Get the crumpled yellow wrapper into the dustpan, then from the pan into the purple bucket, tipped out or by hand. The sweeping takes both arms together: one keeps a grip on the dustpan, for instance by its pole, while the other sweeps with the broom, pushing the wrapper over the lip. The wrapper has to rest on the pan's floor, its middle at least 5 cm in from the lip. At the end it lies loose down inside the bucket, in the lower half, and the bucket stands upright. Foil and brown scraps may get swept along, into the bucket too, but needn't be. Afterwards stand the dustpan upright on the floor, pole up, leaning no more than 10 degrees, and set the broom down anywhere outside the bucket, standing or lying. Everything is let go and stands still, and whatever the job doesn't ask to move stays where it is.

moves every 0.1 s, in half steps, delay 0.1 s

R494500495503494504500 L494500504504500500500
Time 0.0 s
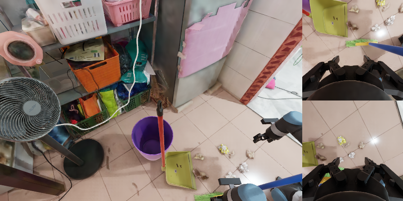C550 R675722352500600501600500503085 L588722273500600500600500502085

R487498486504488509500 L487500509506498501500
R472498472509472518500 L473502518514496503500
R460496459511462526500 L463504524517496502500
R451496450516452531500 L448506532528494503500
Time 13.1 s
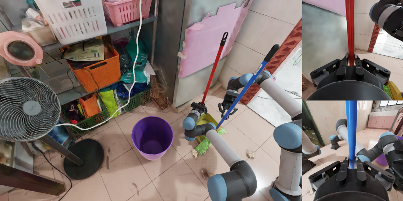C550 R624710391462537415409500541019 L600725434556527578582494443019

R535486453
R553482435
R573484414
R581488407
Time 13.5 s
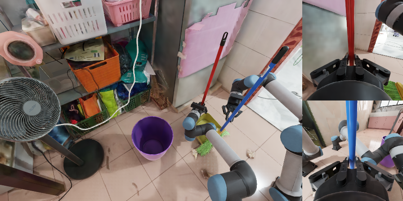C550 R631709383462537415409500541019 L600725434556527578582494443019

R574506412
R565520425
R536532456
R518532478
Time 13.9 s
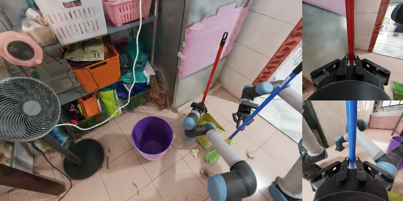C550 R644711368462537415409500541019 L600725434556527578582494443019

R502522496
R501512498
hold
hold
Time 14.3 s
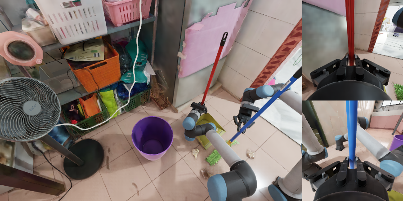C550 R645714366462537415409500541019 L600726434556527578582494443019

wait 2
L500488500
L498474499
L496440495
L491408491502496501490
L477374479503488499490
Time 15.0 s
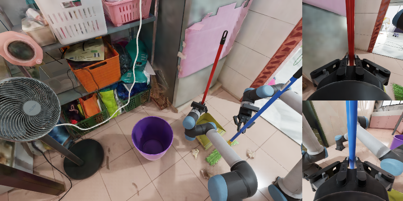C550 R645714366462537415409500541019 L600722434556528578582493443019

L464360468504482500490
L447356450504472500490
L435360438504464502490
L423366427502456501490
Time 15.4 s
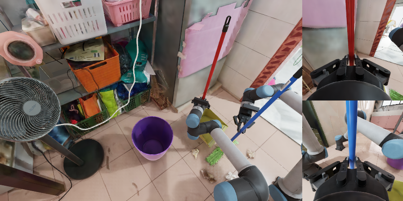C550 R645714366462537415409500541019 L594702428546528584588493454019

L420366423502454501490
L417370421504454500490
L416368419504452500490
L414370418504452500490
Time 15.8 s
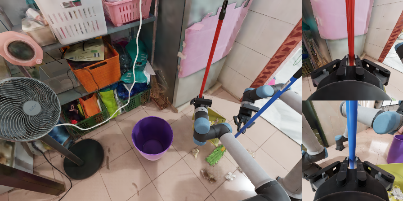C550 R645714366462537415409500541019 L580682416521529594598493480019

L416372414502452501490
L413380411504454502490
L410386404504452502490
L405400400504454500490
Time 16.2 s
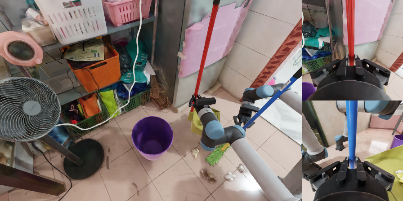C550 R645714366462537415409500541019 L565663402493529595599494510019

L403406396503454499490
L407422401503460499490
L414432404502462501490
L436450427504472502490
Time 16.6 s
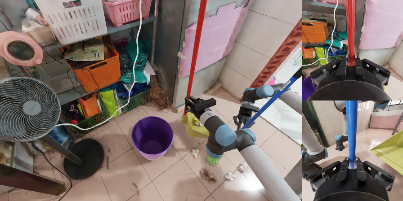C550 R645714366462537415409500541019 L549650385467529590593494536019

L454460445504480502490
L477472470504492500490
L489478481
L497482487
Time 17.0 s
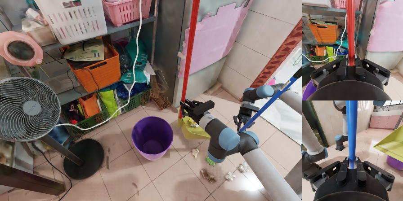C550 R645714366462537415409500541019 L541647378458529586589494545019

L497482489
L497480489
L499484493
L500490496
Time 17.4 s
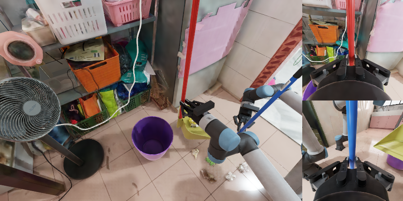C550 R645714366462537415409500541019 L541646377458528586589494545019

L499494497
hold
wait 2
L490494488500494500490
L478490477500490500490
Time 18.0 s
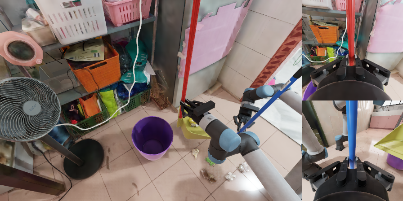C550 R645714366462537415409500541019 L541645376457527586589493546019

L452482449500480500490
L433480430500474500490
L411476405498466499490
L401478395498464499490
